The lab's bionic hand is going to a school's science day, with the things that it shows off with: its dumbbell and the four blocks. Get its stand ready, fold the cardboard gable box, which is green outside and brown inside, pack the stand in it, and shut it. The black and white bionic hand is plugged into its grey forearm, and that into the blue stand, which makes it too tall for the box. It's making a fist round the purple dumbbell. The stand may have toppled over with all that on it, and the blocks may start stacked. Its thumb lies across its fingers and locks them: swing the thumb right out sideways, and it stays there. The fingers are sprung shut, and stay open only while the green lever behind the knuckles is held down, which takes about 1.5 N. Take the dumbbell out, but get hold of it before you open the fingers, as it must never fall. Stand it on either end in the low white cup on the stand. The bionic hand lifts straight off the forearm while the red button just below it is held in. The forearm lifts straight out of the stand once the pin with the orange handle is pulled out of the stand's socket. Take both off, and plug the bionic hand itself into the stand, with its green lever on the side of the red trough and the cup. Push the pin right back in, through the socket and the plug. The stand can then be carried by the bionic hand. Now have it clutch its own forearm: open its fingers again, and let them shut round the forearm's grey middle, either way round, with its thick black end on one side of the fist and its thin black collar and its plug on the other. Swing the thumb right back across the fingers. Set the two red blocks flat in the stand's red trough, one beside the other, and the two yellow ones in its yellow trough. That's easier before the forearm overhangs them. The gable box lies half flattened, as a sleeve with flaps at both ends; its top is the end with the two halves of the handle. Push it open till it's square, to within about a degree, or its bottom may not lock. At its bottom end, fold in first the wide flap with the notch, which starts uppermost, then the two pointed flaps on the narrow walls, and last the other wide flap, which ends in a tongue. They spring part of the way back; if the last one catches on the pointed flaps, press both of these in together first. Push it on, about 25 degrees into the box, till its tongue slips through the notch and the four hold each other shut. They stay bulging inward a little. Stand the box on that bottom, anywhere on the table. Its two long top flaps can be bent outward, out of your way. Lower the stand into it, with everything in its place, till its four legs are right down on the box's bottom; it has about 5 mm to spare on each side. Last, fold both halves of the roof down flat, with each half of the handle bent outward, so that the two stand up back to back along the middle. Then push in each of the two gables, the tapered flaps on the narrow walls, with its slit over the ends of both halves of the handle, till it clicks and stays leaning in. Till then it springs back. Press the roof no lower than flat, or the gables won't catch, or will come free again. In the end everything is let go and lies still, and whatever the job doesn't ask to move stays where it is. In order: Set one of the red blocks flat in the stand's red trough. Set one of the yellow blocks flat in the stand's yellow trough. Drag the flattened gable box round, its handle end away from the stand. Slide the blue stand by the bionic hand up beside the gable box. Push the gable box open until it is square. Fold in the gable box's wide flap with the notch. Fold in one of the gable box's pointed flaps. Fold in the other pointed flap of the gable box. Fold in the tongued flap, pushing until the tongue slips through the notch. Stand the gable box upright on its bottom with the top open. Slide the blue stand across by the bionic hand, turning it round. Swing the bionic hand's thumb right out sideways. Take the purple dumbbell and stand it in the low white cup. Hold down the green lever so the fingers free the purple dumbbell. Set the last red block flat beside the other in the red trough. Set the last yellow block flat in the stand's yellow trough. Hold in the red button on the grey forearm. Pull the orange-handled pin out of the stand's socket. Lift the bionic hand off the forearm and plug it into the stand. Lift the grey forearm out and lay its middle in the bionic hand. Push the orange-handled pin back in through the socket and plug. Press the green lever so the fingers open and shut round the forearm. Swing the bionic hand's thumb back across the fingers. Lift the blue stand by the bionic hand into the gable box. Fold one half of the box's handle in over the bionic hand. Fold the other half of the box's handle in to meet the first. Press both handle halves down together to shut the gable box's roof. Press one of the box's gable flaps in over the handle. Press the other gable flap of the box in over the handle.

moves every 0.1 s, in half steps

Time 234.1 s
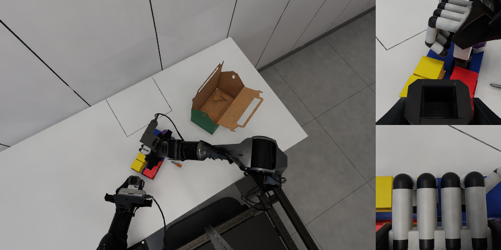C572 R464727299453586521545503589068 L452718267511551585599499487044

R501528498
R503518499
R503512499
R503512499
R503512499
R503512499
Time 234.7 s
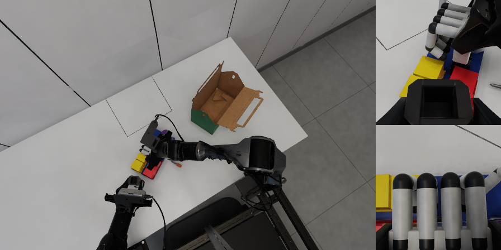C572 R464729299454586521545503589068 L452718267511551585599499487044

R503508499
R502506501
hold
hold
R500502500500500500515
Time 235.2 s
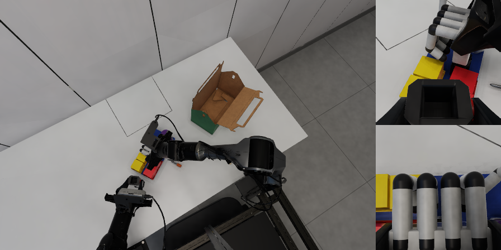C572 R464730299454586521545503589069 L452718267511551585599499487044

R500500500500500500515
R500500500500500500512
hold
R513478494
R525456489
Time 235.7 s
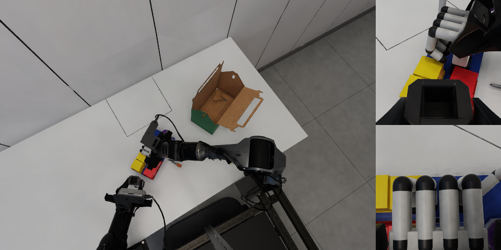C572 R464728299453586521545503589082 L452718267511551585599499487044

R541440485
R552436479
R566472471491500504492
R577506469482500510492
R577528469477502515500
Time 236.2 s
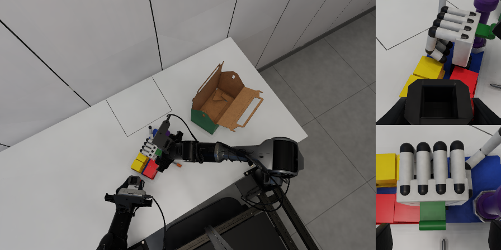C572 R476722295450585518545507589074 L452718267511551585599499487044

R569534474478506522491
R565534476482508527491
R562532478484510528495
R557538478490512529487
R553542480494514529487
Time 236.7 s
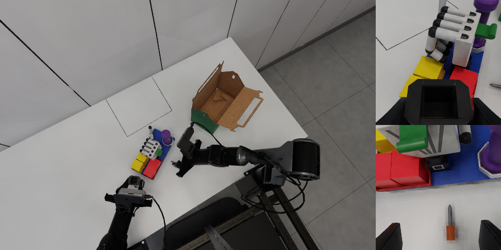C572 R491731290439578512547524585056 L452718267511551585599499487044

R551546481498516531494
R538550479512510526487
R524548486523510520488
R516544496526508515494
R509528501518506508500
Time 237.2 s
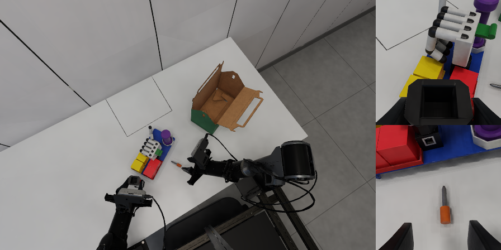C572 R498741286428567521548524584041 L452718267511551585599499487044

R502524501520502505492
R498528499524500503492
R498530499527500502500
R501522503521502501500
R500518504519502500494
